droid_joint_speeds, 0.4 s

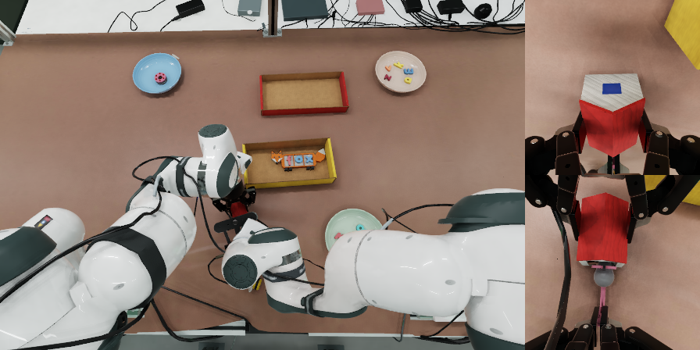R joints 100 36 -15 -112 -16 149 85, 84 98 25, 30 6 -95, 29 -96 3, 6. L joints 57 -38 -115 -137 -70 118 -21, 175 123 34, -36 -9 -93, 24 -97 0, 52. Camera -12 26 938, 33 2 -94, -1 -100 -2

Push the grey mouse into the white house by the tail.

[0.00, 0.00, 0.00, 0.00, 0.00, 0.00, 0.00, 1.00, 0.00, 0.00, 0.00, 0.00, 0.00, 0.00, 0.00, 0.87]
